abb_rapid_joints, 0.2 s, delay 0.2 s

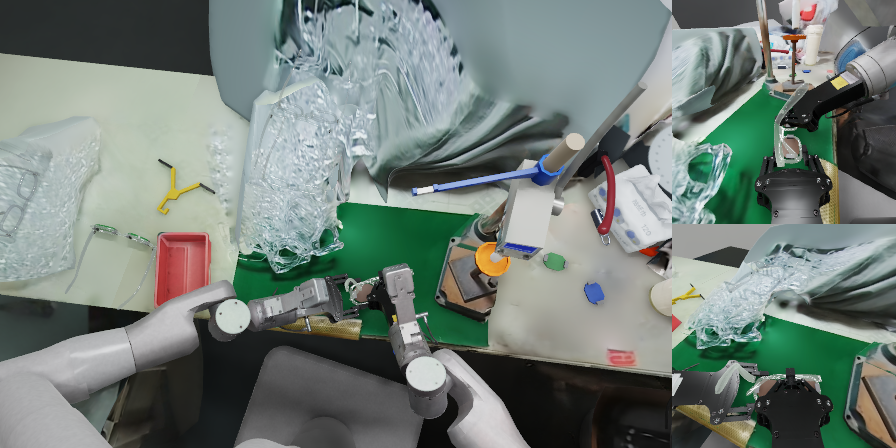R joints 16 35 -64 -112 49 26 -36, 392 -7 45, 70 42 -58, 52 -85 2, 0. L joints -9 52 58 -104 -34 -2 -7, 348 34 16, 49 -78 -38, -84 -54 0, 45. Camera 195 28 1003, 27 8 -96, 30 -96 0
T_ROB_R: MoveAbsJ [16.3,34.8,-63.8,-112.1,49.2,26.3,-36.5], vmax, fine, tool0;
T_ROB_R: g_MoveTo 0.0;
T_ROB_L: MoveAbsJ [-9.3,51.8,58.1,-103.6,-34.2,-1.6,-7.2], vmax, fine, tool0;
T_ROB_L: g_MoveTo 44.5;

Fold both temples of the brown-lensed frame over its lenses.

T_ROB_R: MoveAbsJ [15.6,35.3,-64.0,-112.9,49.0,25.9,-36.8], vmax, fine, tool0;
T_ROB_L: g_MoveTo 0.0;
